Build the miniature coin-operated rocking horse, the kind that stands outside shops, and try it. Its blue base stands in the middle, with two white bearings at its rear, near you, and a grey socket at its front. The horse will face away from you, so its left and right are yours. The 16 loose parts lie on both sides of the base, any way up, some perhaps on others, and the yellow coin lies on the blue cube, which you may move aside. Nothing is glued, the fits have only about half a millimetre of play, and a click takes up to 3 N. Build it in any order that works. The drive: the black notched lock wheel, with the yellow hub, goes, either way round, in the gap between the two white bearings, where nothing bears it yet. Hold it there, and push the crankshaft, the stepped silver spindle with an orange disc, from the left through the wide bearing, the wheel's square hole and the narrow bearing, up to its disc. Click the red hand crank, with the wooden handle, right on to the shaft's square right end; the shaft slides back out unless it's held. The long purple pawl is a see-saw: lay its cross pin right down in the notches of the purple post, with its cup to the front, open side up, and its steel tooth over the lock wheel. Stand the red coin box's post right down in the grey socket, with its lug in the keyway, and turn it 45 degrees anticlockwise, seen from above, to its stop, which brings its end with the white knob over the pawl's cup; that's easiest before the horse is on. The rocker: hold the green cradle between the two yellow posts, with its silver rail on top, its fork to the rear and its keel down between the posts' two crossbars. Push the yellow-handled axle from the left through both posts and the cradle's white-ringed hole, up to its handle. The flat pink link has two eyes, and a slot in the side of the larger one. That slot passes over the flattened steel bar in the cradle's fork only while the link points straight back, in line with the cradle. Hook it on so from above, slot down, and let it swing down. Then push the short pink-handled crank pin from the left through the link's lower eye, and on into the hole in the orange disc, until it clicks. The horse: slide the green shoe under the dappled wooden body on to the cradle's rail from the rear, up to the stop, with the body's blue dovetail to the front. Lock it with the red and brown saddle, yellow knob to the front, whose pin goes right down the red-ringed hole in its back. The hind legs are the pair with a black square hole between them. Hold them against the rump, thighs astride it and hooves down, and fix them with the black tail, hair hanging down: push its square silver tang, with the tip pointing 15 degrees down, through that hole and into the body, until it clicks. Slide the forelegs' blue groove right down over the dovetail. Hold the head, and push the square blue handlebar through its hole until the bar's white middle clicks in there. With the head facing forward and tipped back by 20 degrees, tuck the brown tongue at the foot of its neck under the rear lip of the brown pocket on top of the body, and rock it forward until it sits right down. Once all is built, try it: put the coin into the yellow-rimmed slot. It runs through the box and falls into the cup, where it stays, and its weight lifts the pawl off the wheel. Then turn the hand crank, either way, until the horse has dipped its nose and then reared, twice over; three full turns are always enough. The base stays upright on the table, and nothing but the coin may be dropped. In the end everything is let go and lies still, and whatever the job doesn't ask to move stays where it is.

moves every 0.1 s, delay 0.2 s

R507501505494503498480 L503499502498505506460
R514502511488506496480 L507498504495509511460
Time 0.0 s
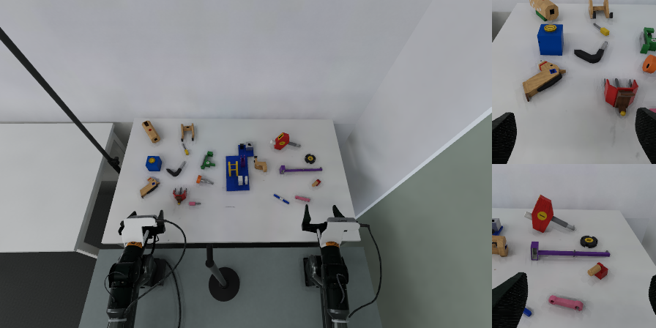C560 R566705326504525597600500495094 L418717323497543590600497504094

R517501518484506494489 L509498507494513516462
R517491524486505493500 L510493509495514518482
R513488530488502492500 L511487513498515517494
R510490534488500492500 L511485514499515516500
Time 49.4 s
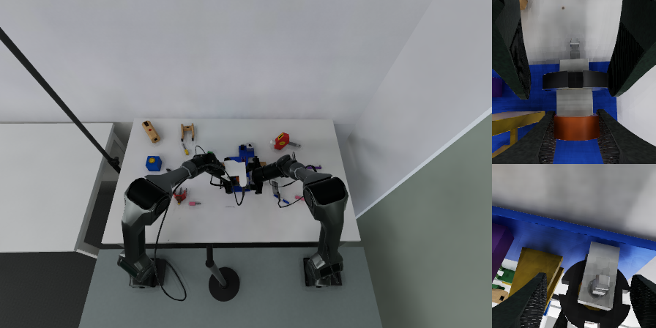C560 R502736367434574511507521402066 L495735365546588513508510401034

R508493499 L499500501
R516486498 L500502501
R521479496
R522476494
R522475494503499499500
R523475495506499498500
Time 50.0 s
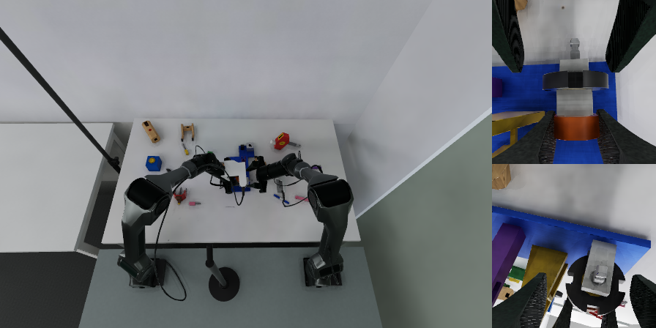C560 R508731367434574512506522403066 L495735365546588513508510401034

R520481498512499496495
R517488501517499493495
R516495504520499490494
R517498509522500489494
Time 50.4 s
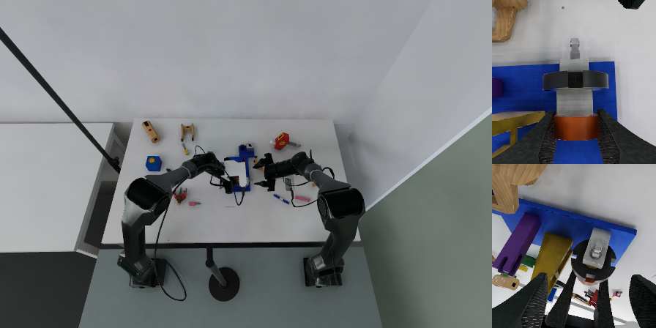C560 R514724366436575519509531405062 L495735365546588513508510401034

R516500510522501488494
R516502511522502487494
R518505511520503485494
R520507511519503483494
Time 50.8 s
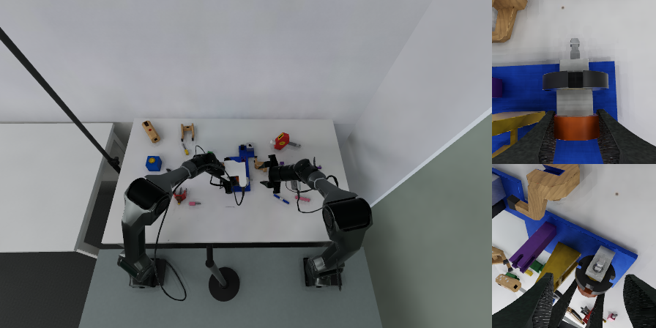C560 R520723367445576535514550415054 L495735365546588513508510401034

R523510509517503481494
R526512508516504479495
R529512506515504477500
R531512505514504476500
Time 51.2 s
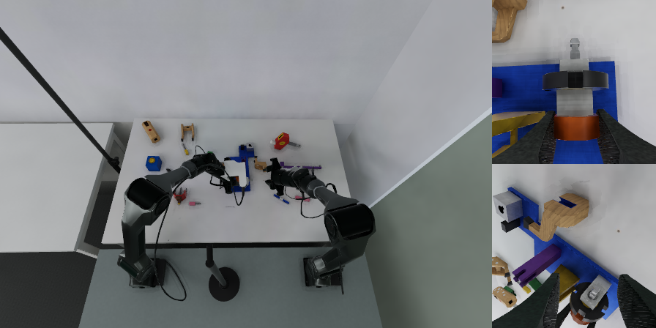C560 R526726367459577549523561424045 L495735365546588513507511401034

R531509505514503475500
R531506505514503475500
R532503506515502475500
R533500506515502474500
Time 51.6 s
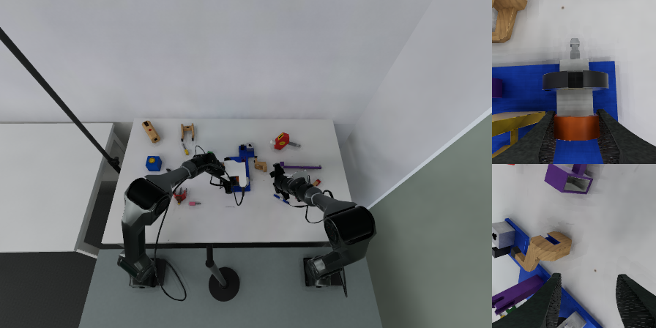C560 R534731366478578558534562429045 L495735365546588513507511401034

R534498505514502473500
R535496504513502472500
R536495502511502471500
R538494501509503470500
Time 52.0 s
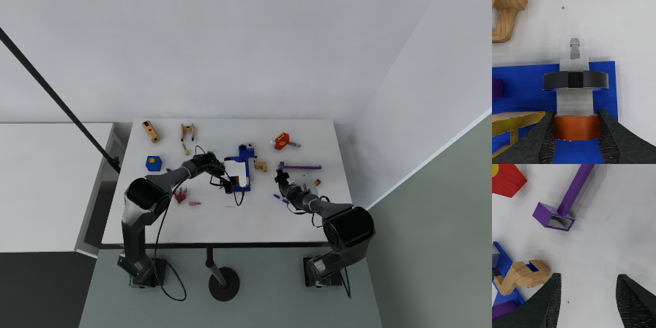C560 R543733365497575566547559434045 L495735365546588513507511401034

R538494500507503470500
R539493498506504469500
R538493497504504469500
R537493496503504468500
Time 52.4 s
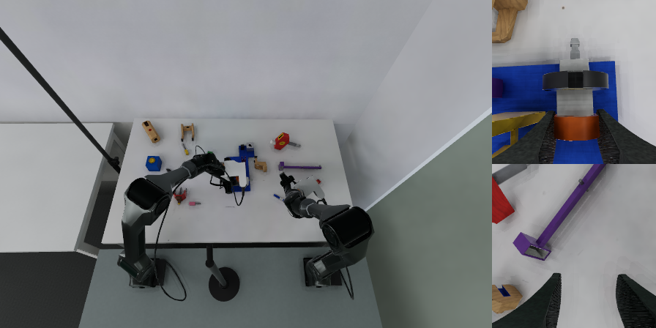C560 R552732362517571568559548435045 L495735365546588513507511401034

R535493497502504468500
R533492498501505468500
R529492499499505468500
R526492501498506468500
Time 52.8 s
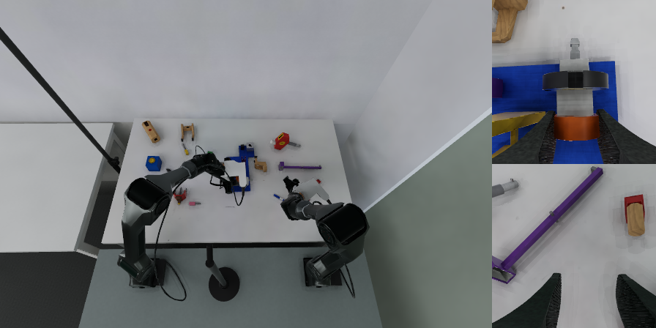C560 R561733359537566565566531431045 L495735365546588513507511401034

R524492505499506471500
R524492506500505475500
R522492507500503479500
R519490507501502481500
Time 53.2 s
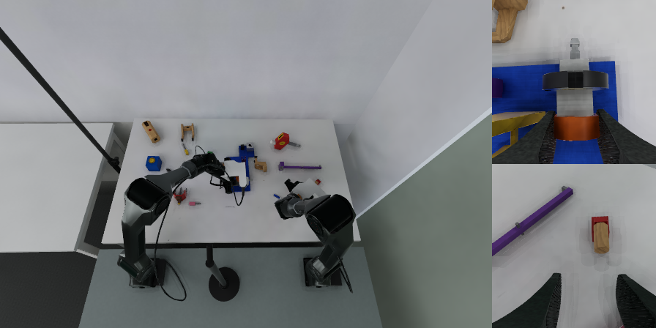C560 R566735357555561557565511425045 L495735365546588513507511401034

R518490508502501484500
R518490509503501486500
R518491510504500488500
R517491511504500488500
